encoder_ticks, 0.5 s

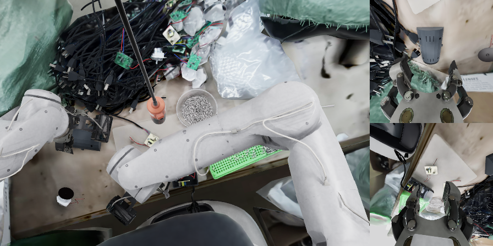R joints -5 -83 -17 -98 -24 -26 74, 264 44 92, 0 0 -100, 82 57 0, 57. L joints -4 -55 27 -83 51 -51 -32, 431 213 75, 0 0 -100, -91 42 0, 94. Camera 217 -43 1054, 16 -5 -99, -28 -96 0
1992,1101,1850,930,1769,1749,2893,57,1998,1424,2361,1104,2631,1462,1688,94

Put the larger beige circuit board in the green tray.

2029,1069,1810,950,1787,1753,2847,57,1960,1407,2423,1103,2613,1490,1722,93
